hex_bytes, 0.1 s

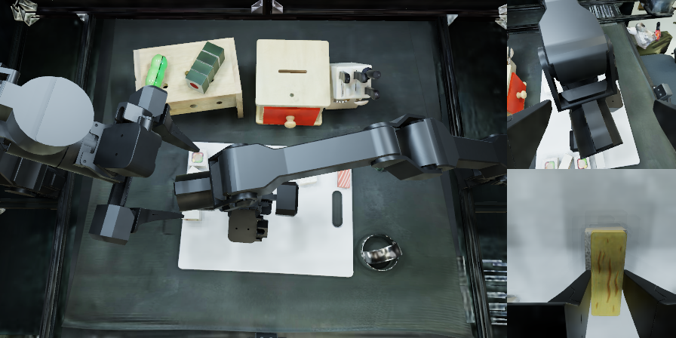R -11 707 118, 2 100 0, -100 2 7, 22. L -93 450 104, 75 65 -14, -18 -1 -98, 86. Camera 760, 0 97 26, 100 0 0

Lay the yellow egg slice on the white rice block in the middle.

7FC7F981C800800800CF2800800800800800800000
